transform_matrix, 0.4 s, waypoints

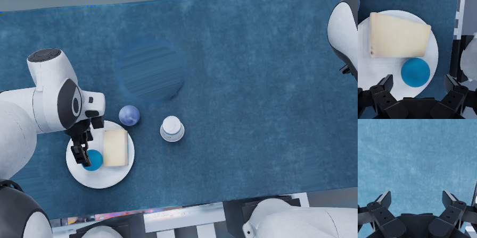R 383 -401 302, 0 0 -100, -100 -1 0, 85. L 280 244 80, -51 0 -86, -86 0 51, 85. Camera 125 10 994, 22 -3 -97, -15 -99 0
right matrix: 0.014 -1.000 0.001 0.383 -1.000 -0.014 0.001 -0.401 -0.001 -0.001 -1.000 0.302; gripper: 0.085
left matrix: -0.002 -0.858 -0.514 0.280 -1.000 0.003 0.000 0.244 0.001 0.514 -0.858 0.080; gripper: 0.085

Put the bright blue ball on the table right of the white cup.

right matrix: 0.014 -1.000 0.001 0.382 -1.000 -0.014 0.001 -0.400 -0.001 -0.001 -1.000 0.302
left matrix: -0.009 -0.865 -0.502 0.263 -1.000 0.005 0.010 0.246 -0.006 0.502 -0.865 0.039
